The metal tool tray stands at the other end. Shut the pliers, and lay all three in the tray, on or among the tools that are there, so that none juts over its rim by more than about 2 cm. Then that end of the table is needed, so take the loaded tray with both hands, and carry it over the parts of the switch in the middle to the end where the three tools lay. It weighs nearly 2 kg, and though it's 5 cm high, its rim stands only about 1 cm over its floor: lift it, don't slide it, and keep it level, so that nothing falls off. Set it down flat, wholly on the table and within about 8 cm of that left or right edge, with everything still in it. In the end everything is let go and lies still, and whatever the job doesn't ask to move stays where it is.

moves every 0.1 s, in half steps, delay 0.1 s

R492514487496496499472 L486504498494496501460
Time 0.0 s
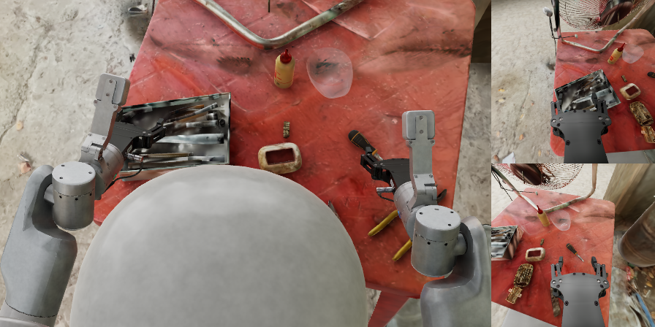C566 R559742367497559580600499504070e572730241 L448741381521557579597500475070e408732261

R482526476490492498472 L469506497488490500460
R474540462486486498482 L453506499482486501460
R469544456486484498500e537482480 L443508499478482501479e450480544
R470550452483484497500 L434506502478482503491
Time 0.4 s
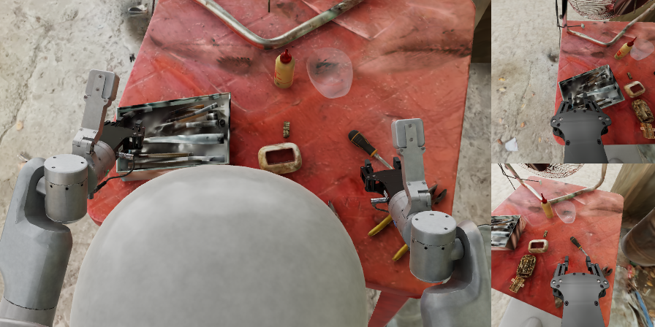C566 R555748362492565576599499511043e574729239 L442743379516566574598497482024e408732264

R471548454481484495500 L429510499475482506500e419456551
R468548452481484497500 L427508499475480506500e435458551
R467546455483484497500e536480494 L427508499475480506500e455466548
R471546456483484497500e538478498 L436504502479484505500
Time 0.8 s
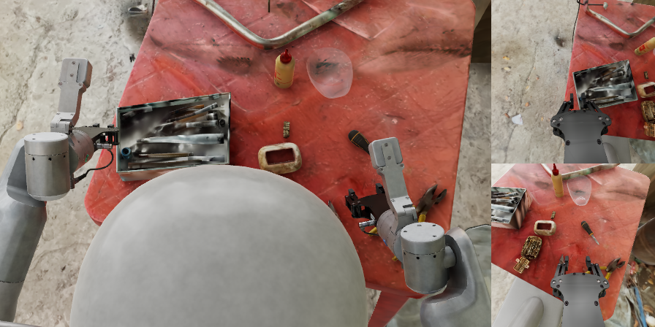C566 R548757352486574565597499523043e580726236 L429746378506579561600496496019e395725273

R480538465487486496500 L450504504482488503500
R484530472490490498500 L460502504486488502500e448452528
R489518481493494497500 L474500504494492503500e442448517
R492516485494496499500e523486506 L472500500495496507500
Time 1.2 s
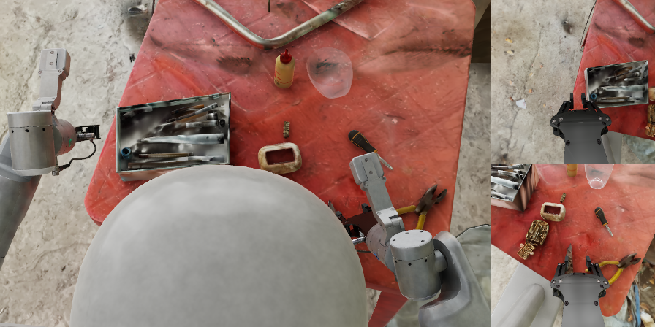C566 R544764346482580558595499531043e585723236 L421748378500586551600497505019e389718279

R492516485494496499500e528484508 L479504497492496501500
R496514488495494497500 L478502501492494501500e466458515
R492510489496494499500 L480500501494494503500e462454514
R495510491 L480498501496496503500
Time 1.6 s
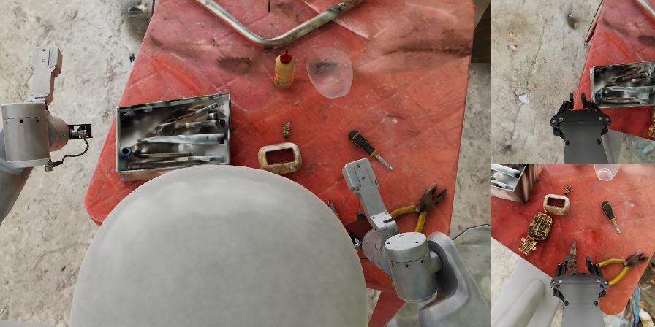C566 R542767343481582554594499534043e589721237 L417748377497588546600499508019e382711281

R495510491496498499500 L486500500494498501500
R494512489496496499500e526484512 L486502500494496501500e478466512
R493510491e533478515 L486500500e473458510
R503508495 L486498500498498502500
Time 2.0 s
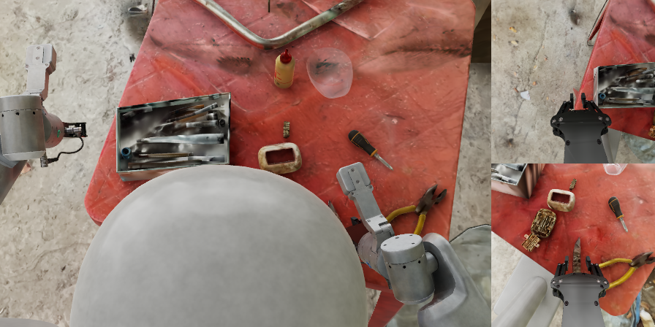C566 R540769341480583552593500536043e591719238 L414749377496590543599499511019e378706283

R502504498 L494500501
Le495490505
Le494490503
hold
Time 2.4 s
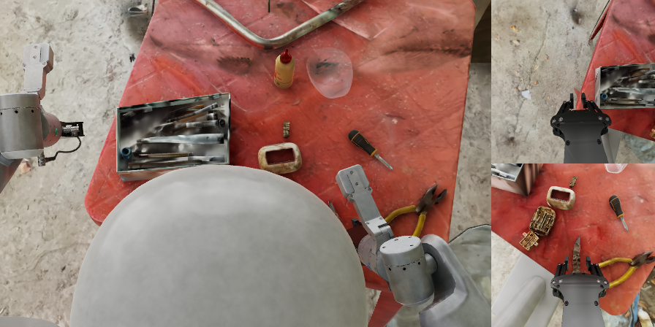C566 R540770340480583551593500536043e593718239 L413749377495590543599500511019e376702284

hold
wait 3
R498506500
R498510500
R500512500
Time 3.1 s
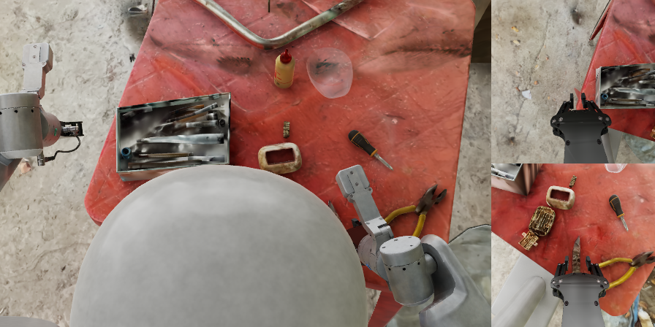C566 R540770340480583552593500536043e594718239 L413749377495590543599500512019e376702284

R500512500e521486515
R500514500e523482517
R504512499
R500512500
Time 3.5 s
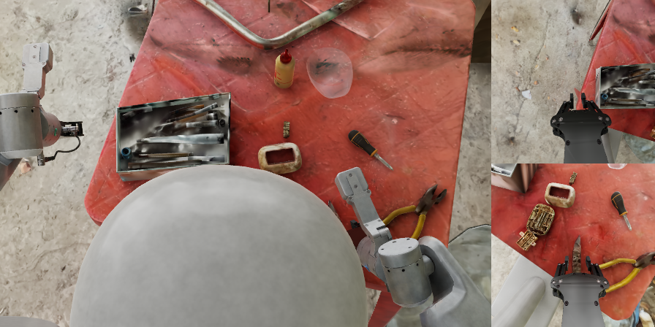C566 R540773341480583551593500536043e596716241 L413749377495590543599500512019e375702284

R500514500
R500512500e514488514
R498510498e517486516
R504510501
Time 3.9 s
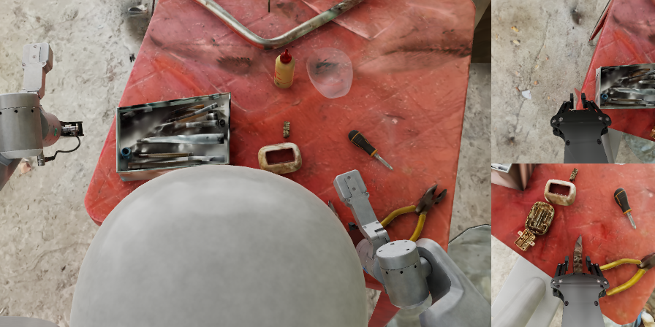C566 R540775340480583551593500536043e597714242 L413749377495590543599500512019e375702284

R500512500
R500512500
R499514496
R500500500500500500500
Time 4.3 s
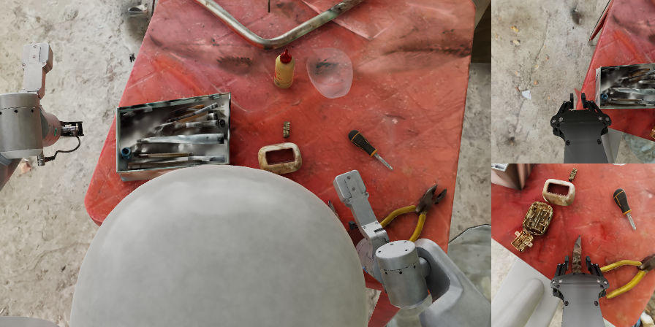C566 R540776341480583553593500536043e599714243 L413749377495590543599500512019e375702284

R500500500
hold
hold
R498502500500500500460
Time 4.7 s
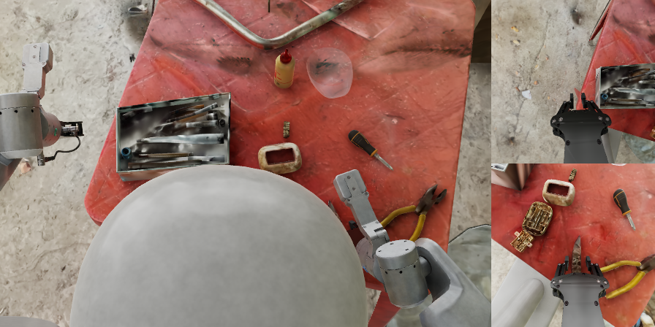C566 R540776342480583552593499536043e599714243 L413749377495590543599500512019e375702284

R498502498500500500460
R498500498500500500470
R500500500500500500477
R500500500500500500477
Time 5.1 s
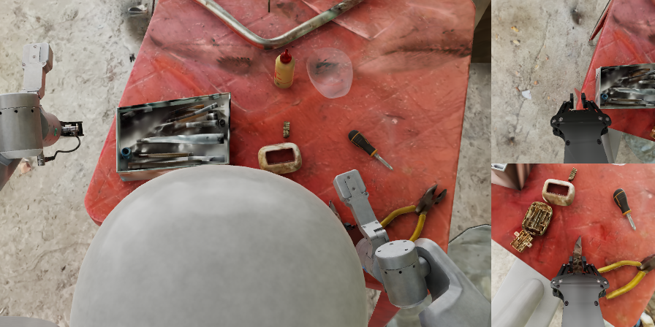C566 R540776342480583552593499536023e598714243 L413749377495590543599500512019e375702284

R500500500500500500477
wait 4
R500480500
R500462500502498500490
R497440505506488499490
R499434504506480499490
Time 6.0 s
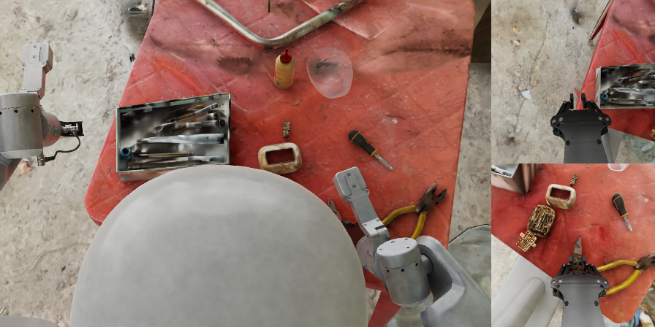C566 R539772341479583552592500538023e599713244 L413749377495590543599500512019e375702284

R483440523508476499490e537460545
R467456537510474496490e524472565
R455468548510474496490
R453478550508476497490
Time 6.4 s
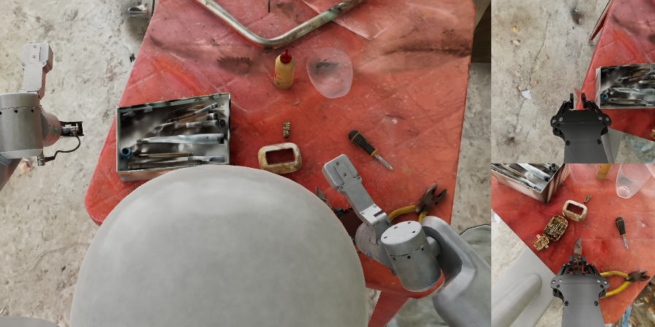C566 R534762345470581551584497554023e604707252 L413749377495590543599500512019e375702284

R447484549508478499490
R447486549508478499490
R445488549508478499490e487492575
R445486551508480499490e487486575
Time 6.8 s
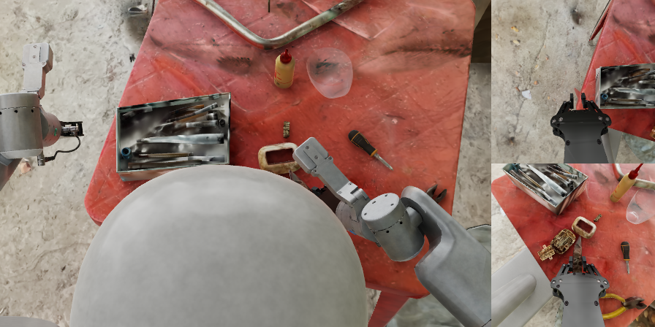C566 R523760353463579548574493567023e602708265 L413749377495590543599500512019e375702284

R447486551508480497490
R447486551508478497490
R445488549508478499490
R447488549508478499490
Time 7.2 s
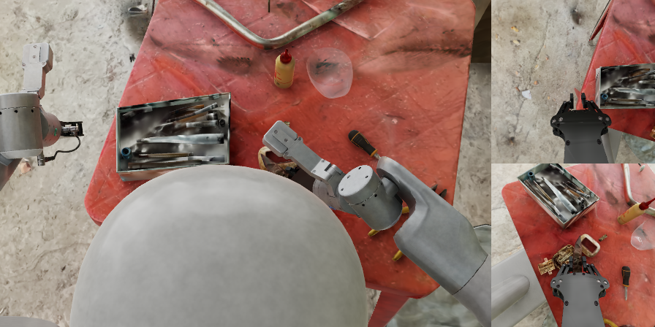C566 R512759363457578545562489578023e598706279 L413749377495590543599500512019e375702284

R447488547506478499490
R447488549506480499490
R447488549508480499490
R445488547508478499490
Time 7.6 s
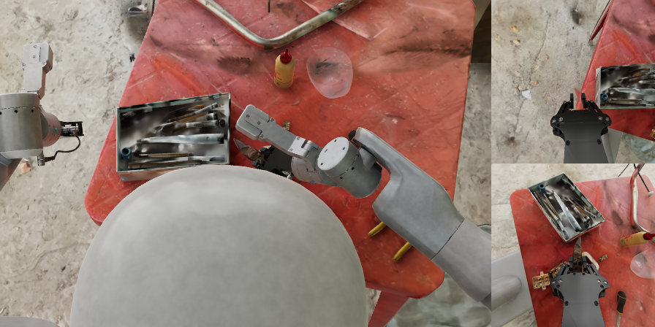C566 R501758371450576541549486586023e592703291 L413749377495590543599500512019e375702284

R447488549508478497490
R447488549508480497490
R447488547506480499490
R447490547506478499490
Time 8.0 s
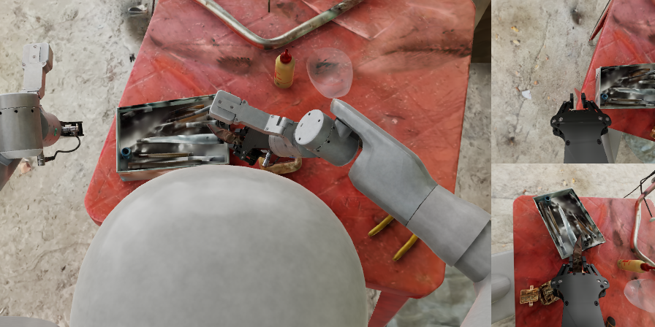C566 R489757380445576536535482592023e583699302 L413749377495590543599500512019e375702284

R447490549508480497490
R447488547508480497490
R444488545506478499490
R449490547506480499490
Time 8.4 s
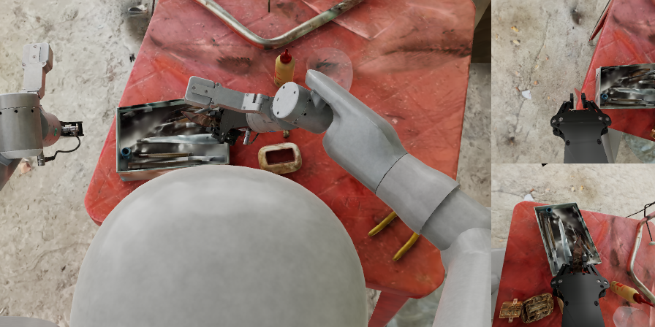C566 R478755389441575530520478595023e571695311 L413749377495590543599500512019e375702284

R468492529504488497490
R473496524504490497490
R470502529504488499490
R468500527504488499490
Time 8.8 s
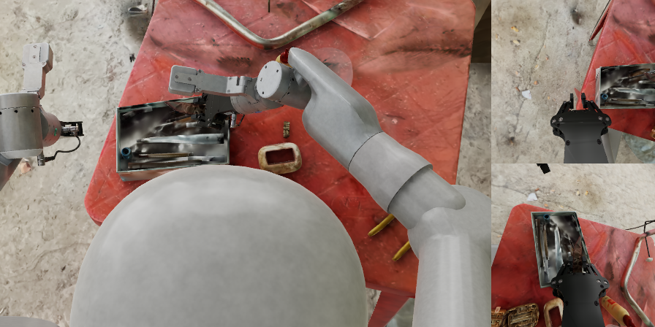C566 R471755395439575525509475596023e560691316 L413749377495590543599500512019e375702284

R480498517504492499490
R490506512
R493516509
R493518505500498500490
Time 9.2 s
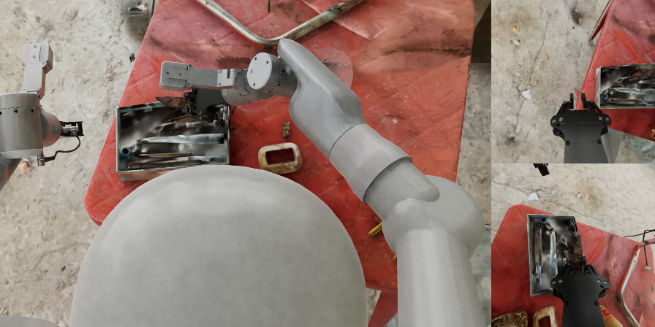C566 R467756398437574524505473596023e552690318 L413749377495590543599500512019e375702284

R494514503
R497512505500498498490
R497512505502496500490
R495510505
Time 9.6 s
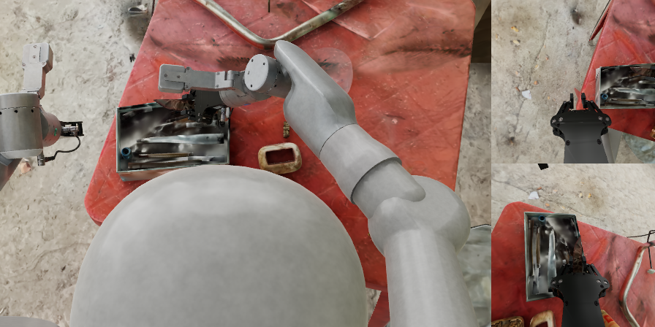C566 R466759399437574523503473596023e547690318 L413749377495590543599500512019e375702284

R497512505
R496506503
hold
hold
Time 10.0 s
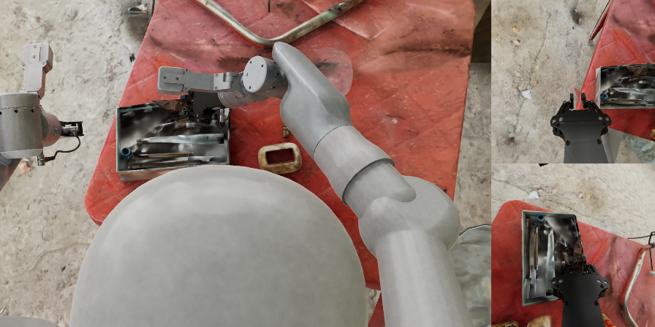C566 R465761400437574523502473596023e545690317 L413749377495590543599500512019e375702284

hold
R500498500500500500514
R500496500500500500509
R500486500500500500507
R502478502
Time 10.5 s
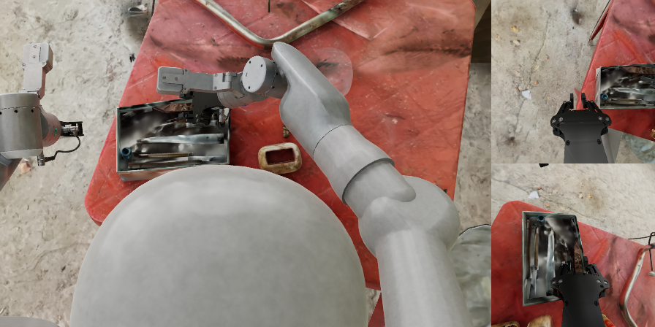C566 R465761399437574523502472596032e545690317 L413749377495590543599500512019e375702284

R514466502498506498500
R526458500494514499500
R548472499494518501500
R566492496494518501500
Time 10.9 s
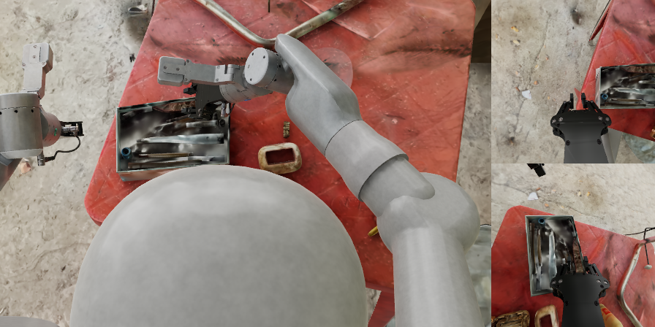C566 R468755399439576524508475597032e552689318 L413749377495590543599500512019e375702284

R578506492494518499516
R575508490494520499516
R573508491492520501511
R573508491492518501500
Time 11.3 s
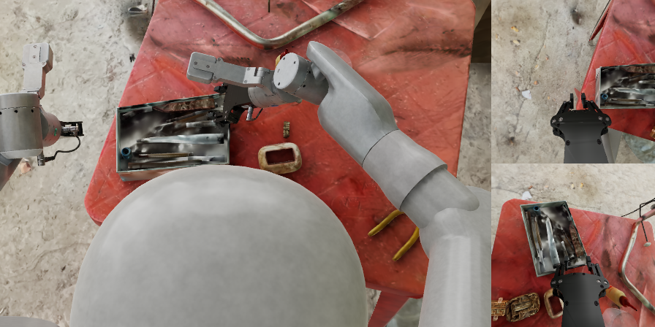C566 R483755397443577529521480596046e566691314 L413749377495590543599500512019e375702284

R576508492494520499500
R573508491494520499500
R573508489492518501500
R575508490492520501500
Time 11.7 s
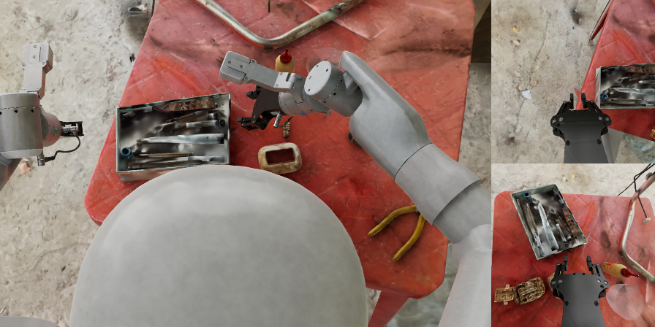C566 R497756395447579532534485593047e577692309 L413749377495590543599500512019e375702284

R576508492494520499500
R573508491494518499500
R573508491492520499500
R575508490492520499500
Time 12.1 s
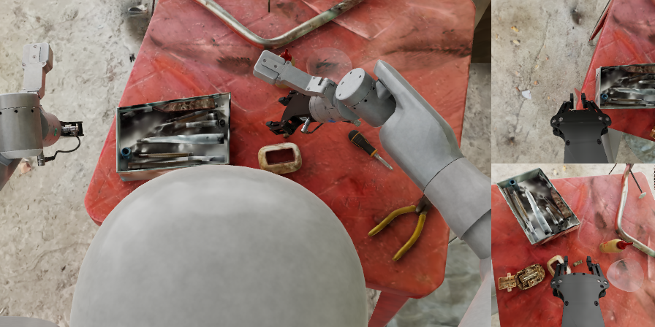C566 R512758394452581535546489588047e585693304 L413749377495590543599500512019e375702284

R575508490494520499500
R575508490494520499500
R573508489492518499500
R575508490492520499500
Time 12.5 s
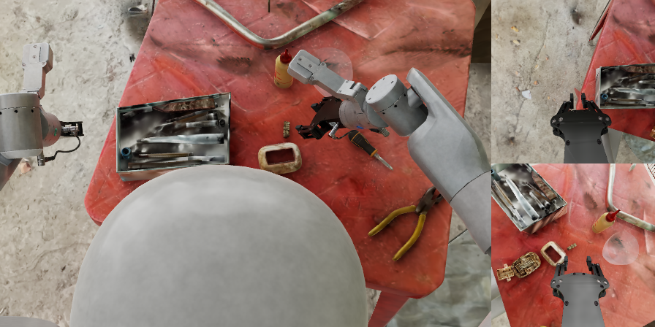C566 R527759392457583537558494581047e592694298 L413749377495590543599500512019e375702284

R575508490494520499500e526508470
R573508489494518499500
R543506491494512501500
R540506494496510501500
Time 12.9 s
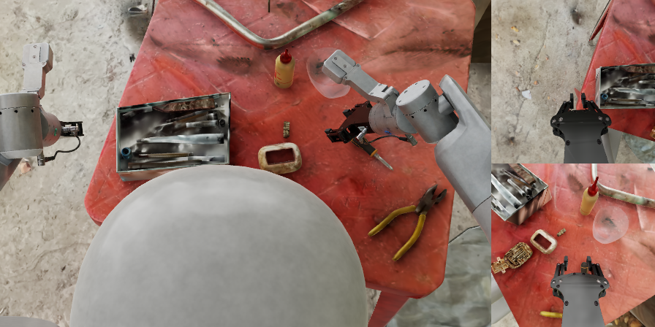C566 R541761390463585538568497573047e597694293 L413749377495590543599500512019e375702284

R543508493496512501500
R550510494496512499500
R530506495496508499500
R520512497
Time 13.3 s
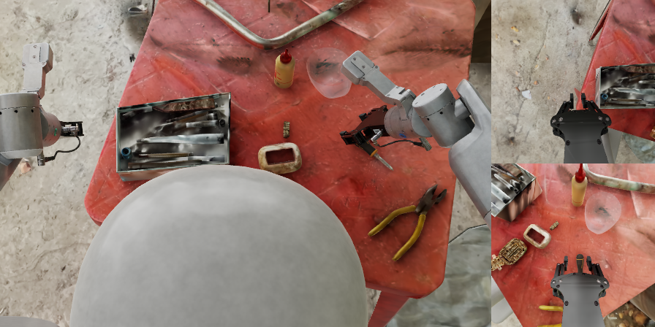C566 R548762389465586538573499569047e599694291 L413749377495590543599500512019e375702284

R516518498500504500500
R516520498
R514516498498504500500
R512514498
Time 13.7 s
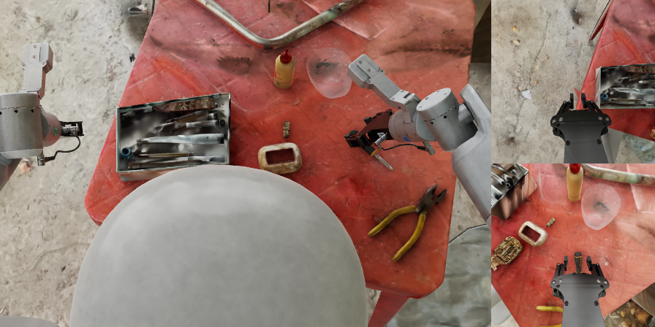C566 R550765389466586538574500567047e599695290 L413749377495590543599500512019e375702284

R508514497
R508514497498502498500
R510514498
R504508499
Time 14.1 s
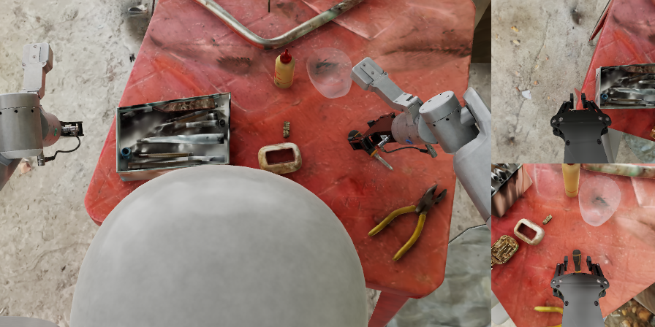C566 R552767388467586538575500566047e599695290 L413749377495590543599500512019e375702284

hold
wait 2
R500514498500494500500
R500522498500490500500
R502520498500490500500
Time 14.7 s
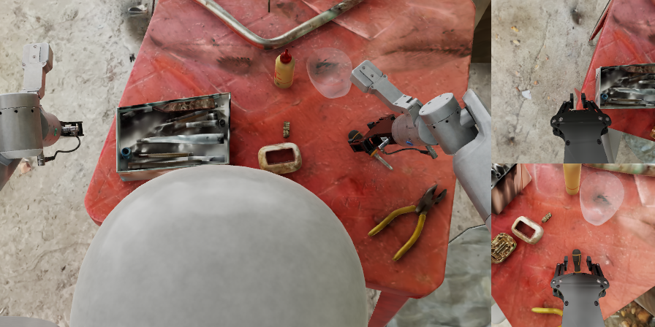C566 R552770388466586537573500568047e598696290 L413749377495590543599500512019e375702284

R500514500
R502514502
R500514500
R500516498500498500500
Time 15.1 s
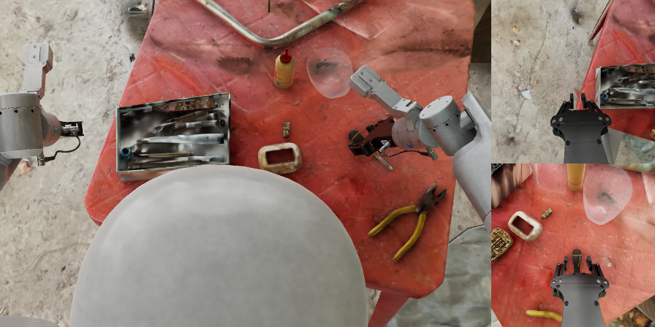C566 R553773388464586536571500571047e598696291 L413749377495590543599500512019e375702284

R500514500
R500510498
R500508498
R500506500500500500460
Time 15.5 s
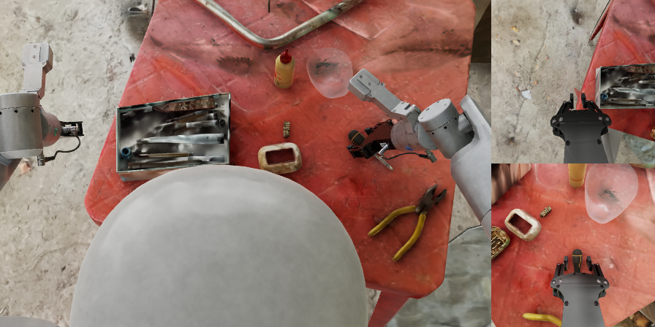C566 R553775388464586536570500571047e597696291 L413749377495590543599500512019e375702284

R500502500500500500460
R500500500500500500465
R502500500500500500475
R502500500500500500475
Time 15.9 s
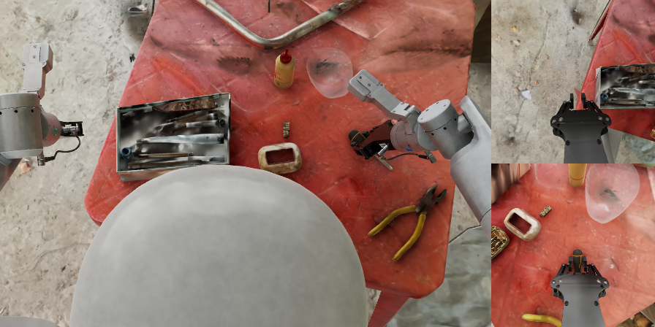C566 R552776388464586536570500571026e597697291 L413749377495590543599500512019e375702284

R502500500500500500475
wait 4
R502480500
R500460500
R493436505506494499490
R487428506510490500490
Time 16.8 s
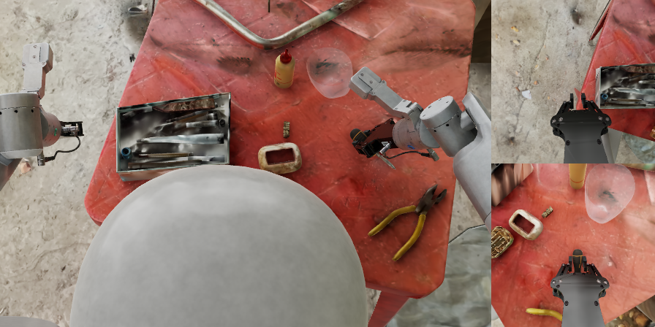C566 R552771387464586535570500572026e598695290 L413749377495590543599500512019e375702284

R465444508510492500490
R442462507510492498490
R424476504510490500490
R422482506508490501490
